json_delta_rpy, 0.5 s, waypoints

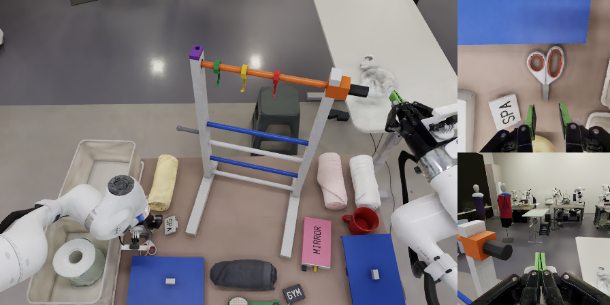R 562 -409 607, 96 26 1, 26 -96 1, 0. L 450 276 64, 0 0 -100, -9 100 0, 35. Camera 3 -10 1233, 55 0 -84, -1 -100 0

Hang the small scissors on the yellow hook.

{"left": {"position": {"x": -0.2, "y": 0.1, "z": -51.0}, "rotation": {"roll": 0.0, "pitch": 0.7, "yaw": -0.5}}}
